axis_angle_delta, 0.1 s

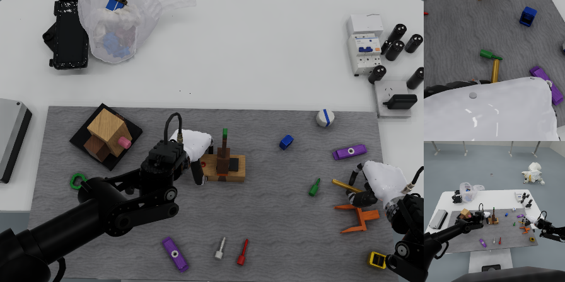R 398 -286 75, 17 62 -77, 96 -27 -1, 10, tips -55 118 183, -63 156 202, -63 120 151, -83 124 141, -103 129 132. L 443 19 64, -23 -47 -85, 97 -16 -17, 52, tips 35 104 188, 38 190 198, 43 127 147, 64 131 139, 85 135 132. Camera 150 3 977, 36 1 -93, 2 -100 0

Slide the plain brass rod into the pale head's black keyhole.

right position: -0.8 3.3 0.3; rotation: 0.00 0.00 1.00 9.5; gripper: 0.0; thumb: 0.0 0.0 0.0; index: 0.0 0.0 0.0; middle: 0.0 0.0 0.0
left position: 0.0 0.0 0.0; gripper: 0.5; thumb: 0.0 0.0 0.0; index: 0.0 0.0 0.0; middle: 0.0 0.0 0.0
